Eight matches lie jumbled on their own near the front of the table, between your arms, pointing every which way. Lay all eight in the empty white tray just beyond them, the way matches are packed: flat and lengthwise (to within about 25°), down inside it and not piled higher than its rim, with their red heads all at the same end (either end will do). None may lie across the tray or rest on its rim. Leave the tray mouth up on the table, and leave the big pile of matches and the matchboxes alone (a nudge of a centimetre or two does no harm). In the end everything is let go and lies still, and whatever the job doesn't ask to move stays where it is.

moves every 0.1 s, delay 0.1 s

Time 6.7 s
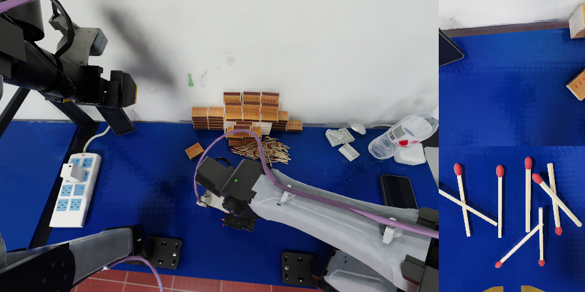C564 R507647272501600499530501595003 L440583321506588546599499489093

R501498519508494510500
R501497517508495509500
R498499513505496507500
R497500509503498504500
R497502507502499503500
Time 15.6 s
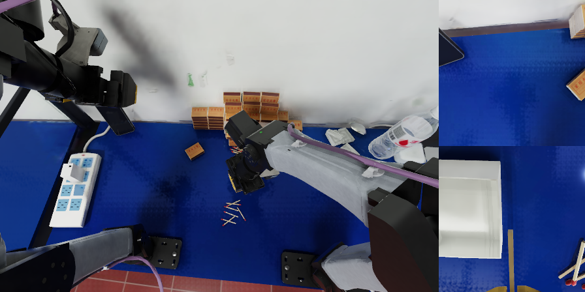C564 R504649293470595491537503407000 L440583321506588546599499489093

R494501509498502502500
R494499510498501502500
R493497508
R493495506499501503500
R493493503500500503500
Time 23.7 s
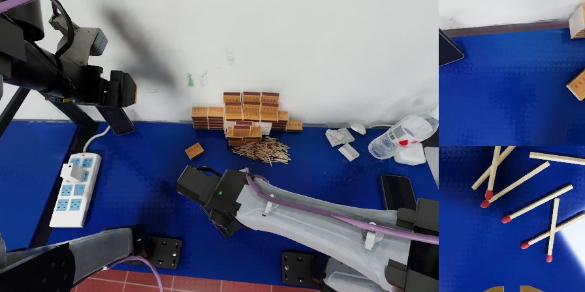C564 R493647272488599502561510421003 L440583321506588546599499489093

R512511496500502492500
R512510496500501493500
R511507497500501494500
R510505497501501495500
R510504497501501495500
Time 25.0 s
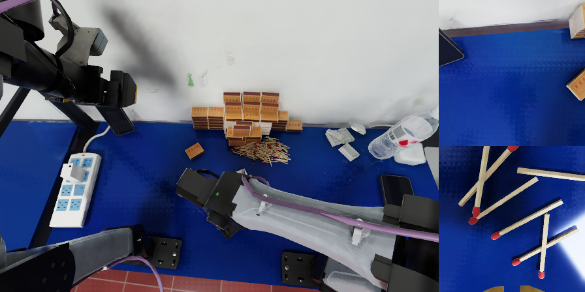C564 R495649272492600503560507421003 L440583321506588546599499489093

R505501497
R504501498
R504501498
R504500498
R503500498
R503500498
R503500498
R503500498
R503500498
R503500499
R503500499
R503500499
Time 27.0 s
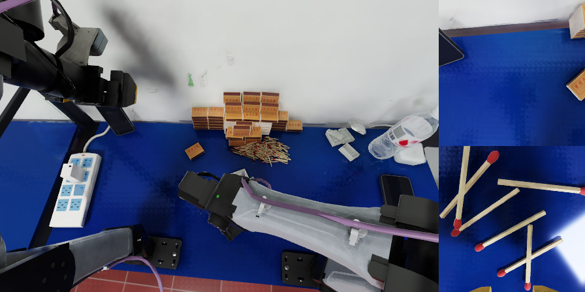C564 R497651271495600502560504420014 L440583321506588546599499489093

R508509500497501496500
R507508500498501496500
R507510500497501495500
R507511500497501495500
R507511500497501495500
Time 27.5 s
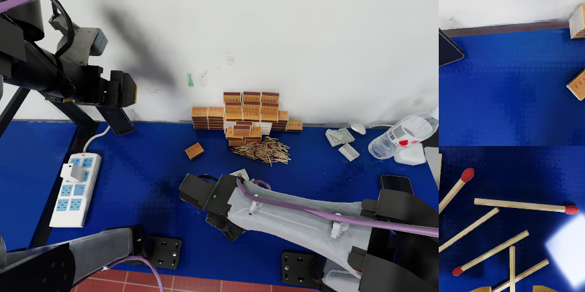C564 R499654270501600499560499420014 L440583321506588546599499489093

R506507501498501497500
R504504502
R504503502
R504503502
R504503502
R504503502
R504503502
R504503502
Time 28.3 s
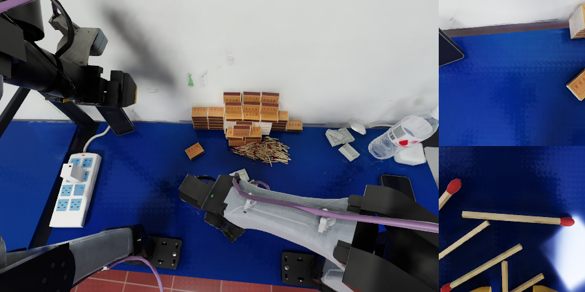C564 R500656269503600498560497420014 L440583321506588546599499489093

R503502501
R503502500
R503502500
R503502500
R503502500
R503502500
R502502500
R502502500
R502502500
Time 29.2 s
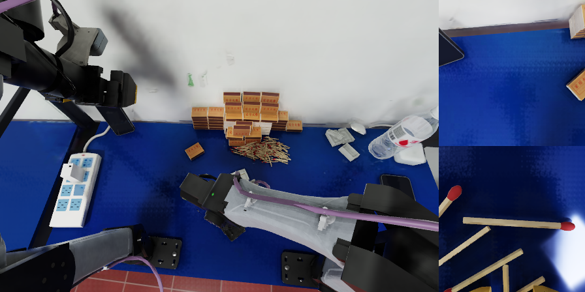C564 R500656270503600497559496419014 L440583321506588546599499489093

R502502500
R502502500500500499486
R502502500500500499486
R501503500
R501503499
R501503500
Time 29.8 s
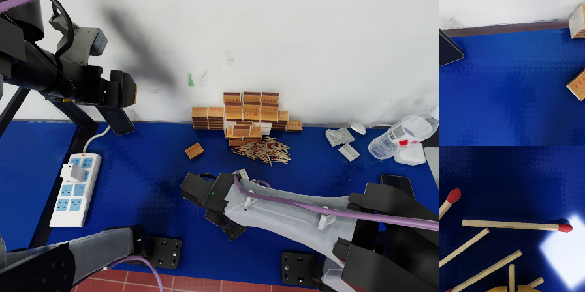C564 R500656270503600497559496419001 L440583321506588546599499489093

R501503500
R501493499
R501483499
R504476512499504504500
R507470525498508509500
R501469529499508513500
R495470532500507518500
R492473533500507520500
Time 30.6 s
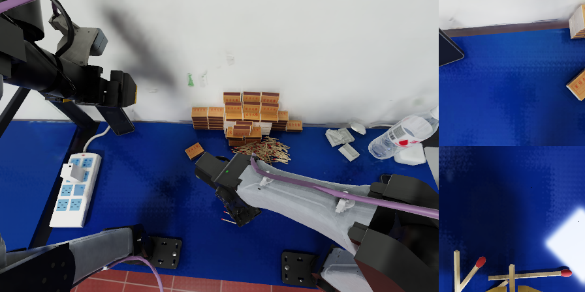C564 R507653277503600495549494413001 L440583321506588546599499489093

R491477531501506519500
R489479533503506520500
R484480532505504521500
R483481534506505521500
R481482533507503520500
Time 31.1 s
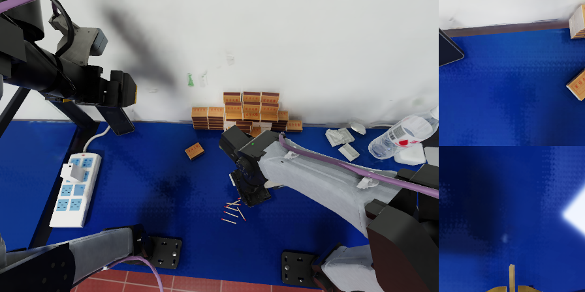C564 R512652287490599491536495407001 L440583321506588546599499489093

R479482526507501517500
R478486522506498514500
R479489520505497511500
R480492521505497509500
R482494520504497508500
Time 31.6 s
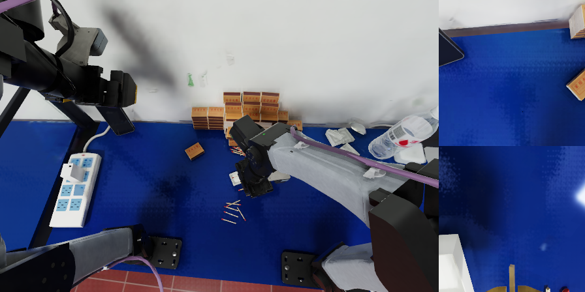C564 R512652292483598491532497405001 L440583321506588546599499489093

R482494520504497508500
R482493520504497508500
R482493519505497508500
R482491517505497508500
R482489516505497509500
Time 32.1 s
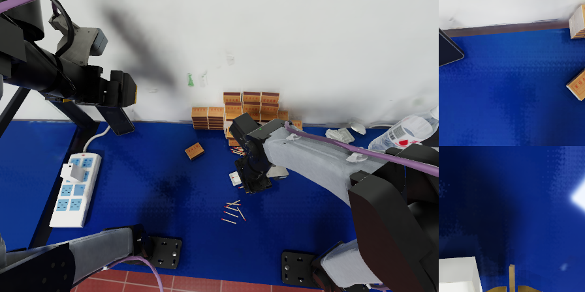C564 R512654294484598489533495406001 L440583321506588546599499489093

R482488515506498509500
R482487515506498509500
R482488514506498508500
R482488513505498508500
R482488513505498508500
R482488513505498508500
R482488513505498508500
R482488513505498508500
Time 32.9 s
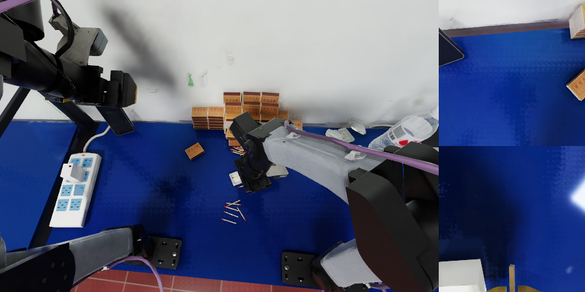C564 R512654295483598489533495406001 L440583321506588546599499489093

R484490511505498507500
R489493507504498505500
R494496503502499503500
R496497502
R496497501
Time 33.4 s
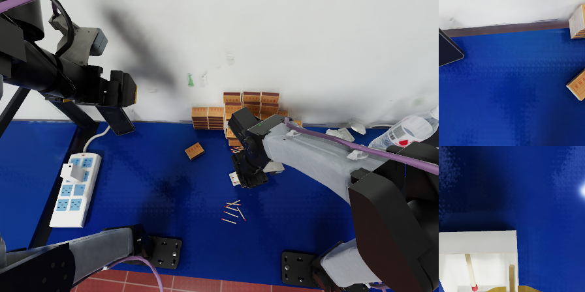C564 R509652297478597492534500406001 L440583321506588546599499489093

R496497501
R496497501
R496497501
R496497501
R497497502
R498497502
R499497502
R499497501
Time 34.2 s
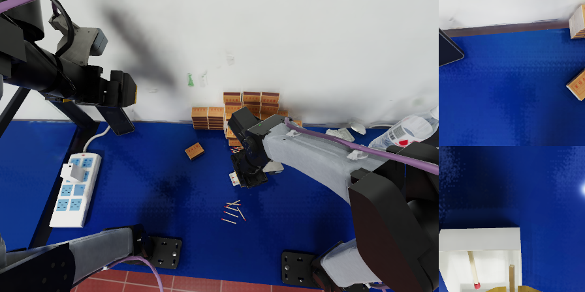C564 R508652298478597492534500406001 L440583321506588546599499489093

R499497501
R499497501
R499499504
R499501507
R500503509500499500500
R500506509
R502508508
R504509507498499499500
R504507506
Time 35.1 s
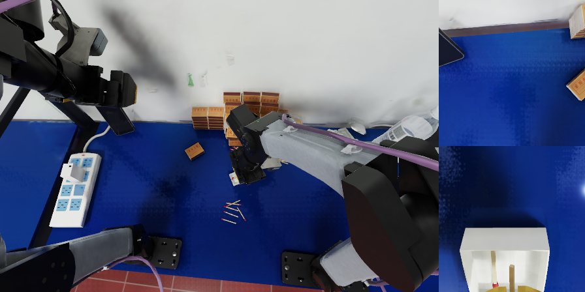C564 R507653300477597493536501407001 L440583321506588546599499489093

R503505504
R503504502
R502504501
R502504501
R503504501
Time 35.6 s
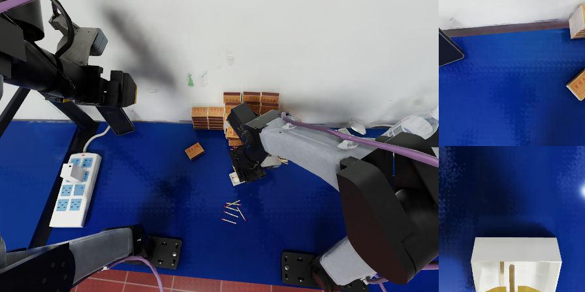C564 R508653301477597492537501407001 L440583321506588546599499489093

R503504501
R502504501
R503504501
R503504501
R503504501
R502504501
R503504501
R502503501
R502502501
R502502501
R502502500
R502503500
R502502500
R501502500
R501502500
R501502500
R501502500
R501502500
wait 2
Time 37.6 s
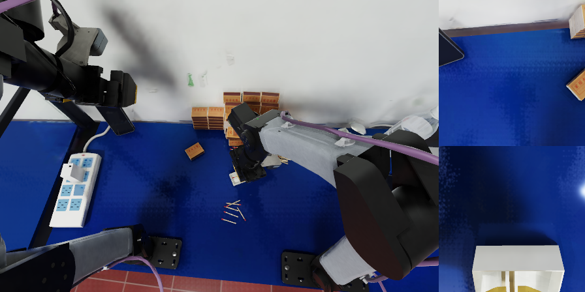C564 R508654302478597491536500407001 L440583321506588546599499489093

hold
hold
R501490500500500500514
R501480500500500500506
R500479495500492498500
R500482487500483496500
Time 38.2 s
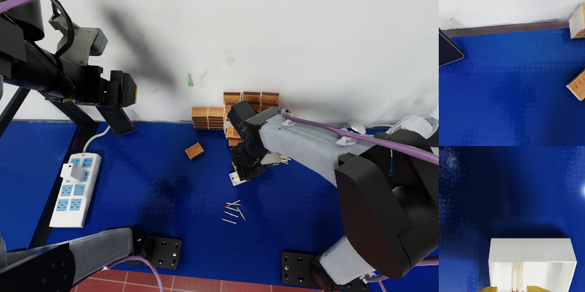C564 R507652303477597493536502407005 L440583321506588546599499489093

R501487481500476495500
R501490478500472494500
R501491478501470493500
R501492479502469493500
R503494480502469492500
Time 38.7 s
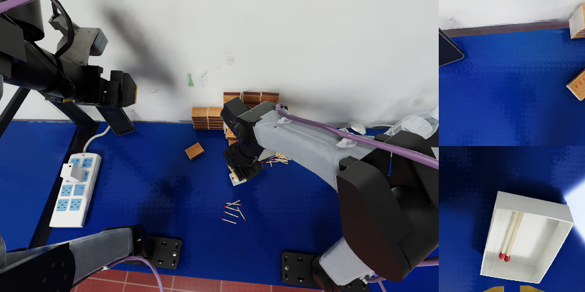C564 R505648300480597488560503420003 L440583321506588546599499489093

R504495480503469492500
R505495481503469492500
R505496481504468492500
R505495483505468492500
R504494484505468493500
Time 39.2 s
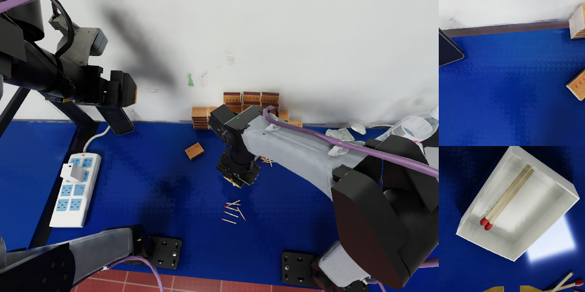C564 R502648295488598486584503447003 L440583321506588546599499489093

R504493484506469493500
R505493484506469494500
R505492485507469494500
R506491484507469495500
R506491484507469495500
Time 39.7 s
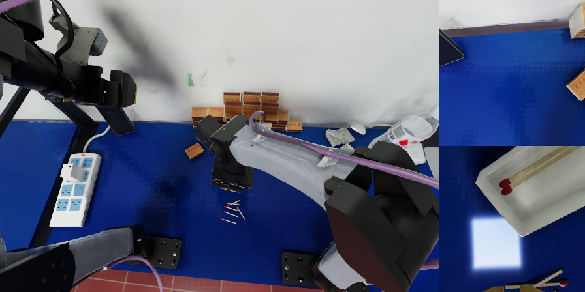C564 R500648290495599488598503481003 L440583321506588546599499489093

R507492483507469495500
R508494482507469495500
R509495482507469496500
R507494484507469497500
R505494486508469498500
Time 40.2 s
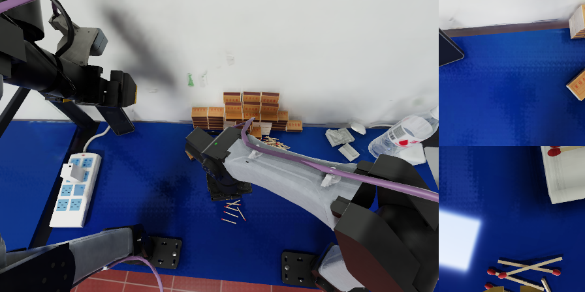C564 R498647284499600493599502517003 L440583321506588546599499489093

R503494488509469499500
R502495488509468500500
R501495490509469501500
R500496491509469502500
R499496491509469502500
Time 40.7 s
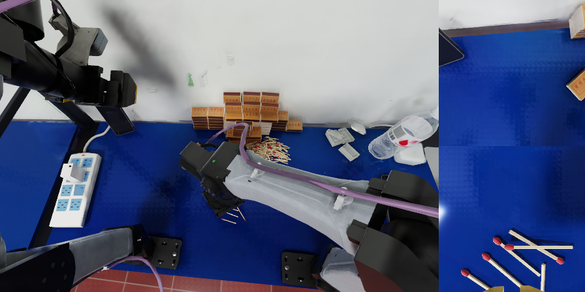C564 R497646279500600497586502551003 L440583321506588546599499489093

R498496490509469502500
R497496490509468503500
R497496491509468504500
R498496491509469504500
R497496491508469505500
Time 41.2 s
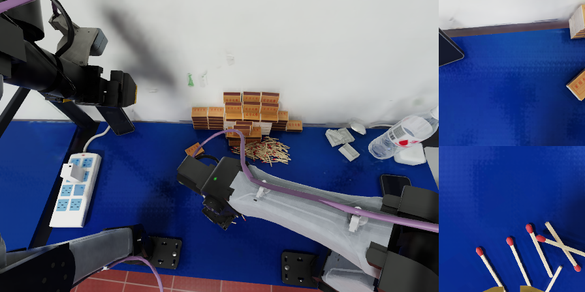C564 R496647274496600500562502579003 L440583321506588546599499489093

R496497491508469505500
R495498490507469505500
R497501492505477503500
R499503495503485502500
R501505497502492500500
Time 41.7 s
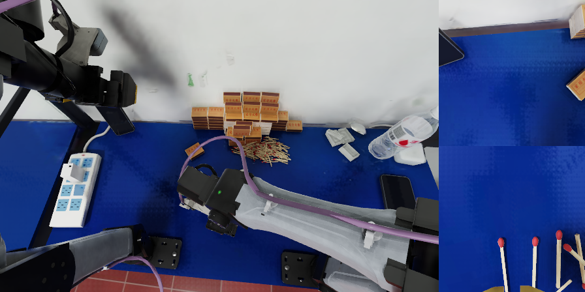C564 R495647270493600502533501594003 L440583321506588546599499489093

R502507496501495499500
R503510496500497497500
R504511495500497497500
R504509495500498497500
R503506496
